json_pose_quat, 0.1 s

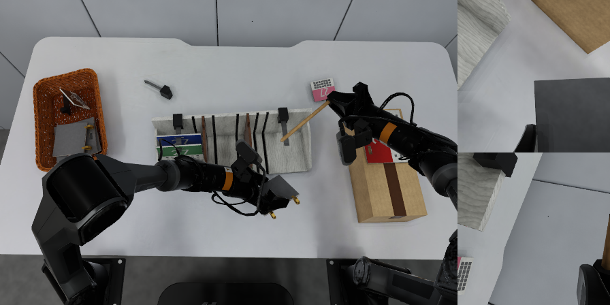R 366 -235 253, 72 55 -42, 27 33 90, 16. L 195 -107 127, 1 -84 -55, -71 -39 59, 88. Camera -5 3 877, 37 -1 -93, 0 -100 1
{"right": {"position": [0.366, -0.235, 0.253], "rotation": [0.264, 0.334, 0.772, 0.471], "gripper": 0.016}, "left": {"position": [0.195, -0.107, 0.127], "rotation": [0.439, 0.813, -0.335, 0.186], "gripper": 0.088}}

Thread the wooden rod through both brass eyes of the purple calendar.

{"right": {"position": [0.358, -0.215, 0.252], "rotation": [0.201, 0.314, 0.781, 0.501], "gripper": 0.000}, "left": {"position": [0.202, -0.088, 0.158], "rotation": [0.507, 0.809, -0.254, 0.155], "gripper": 0.048}}
